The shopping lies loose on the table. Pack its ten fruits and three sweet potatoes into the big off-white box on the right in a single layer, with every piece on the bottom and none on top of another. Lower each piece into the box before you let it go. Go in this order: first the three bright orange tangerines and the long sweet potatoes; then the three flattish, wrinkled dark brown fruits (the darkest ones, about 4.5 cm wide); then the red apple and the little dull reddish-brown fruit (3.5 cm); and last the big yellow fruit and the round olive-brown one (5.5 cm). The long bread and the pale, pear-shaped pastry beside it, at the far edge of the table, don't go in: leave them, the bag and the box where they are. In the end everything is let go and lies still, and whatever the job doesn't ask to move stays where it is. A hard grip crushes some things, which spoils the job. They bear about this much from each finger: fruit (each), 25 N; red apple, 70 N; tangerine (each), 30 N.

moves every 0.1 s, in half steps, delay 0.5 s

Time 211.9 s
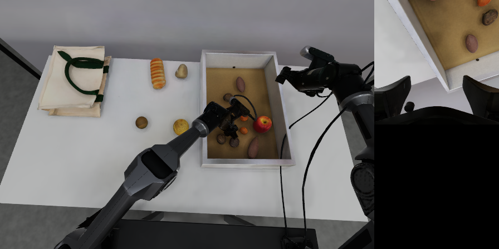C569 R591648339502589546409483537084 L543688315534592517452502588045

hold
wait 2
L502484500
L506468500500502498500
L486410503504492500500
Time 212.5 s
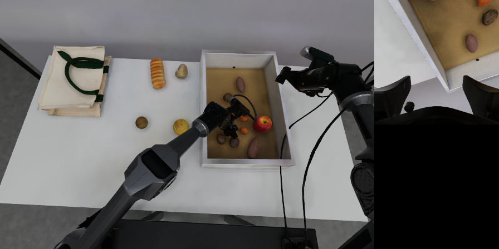C569 R591648339502589546409483537084 L543688315534592518452501588045

L468356508508482501500
L431332510514464501500
L400334508518452501500
R488500499500496498500 L371370492518448501500
R476500498500490496500 L357396483520450499500
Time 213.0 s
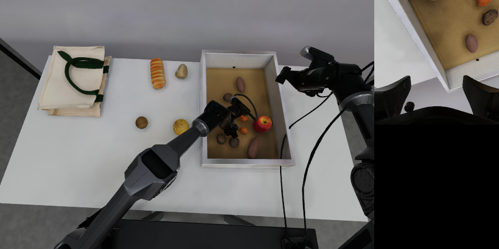C569 R591648339502589546409483537084 L542686315533593517452501588045

R423500487499464490500 L346420470520456497500
R368502478499440484500 L343432460518460493500
R334500470503424480500 L343446450514466493500
R324500467505422482500 L342454446512472493500
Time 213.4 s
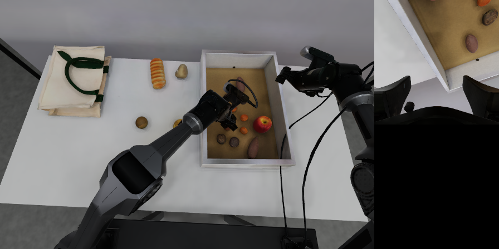C569 R591648339502589546409483537084 L528658316525592532435492575045

R329498465507426484500 L340462444508476496500
R335498462507430484500 L340466446506476498500
R335500460507434484500 L337470450504476498500
R335504460507434484500 L335472454502476498500
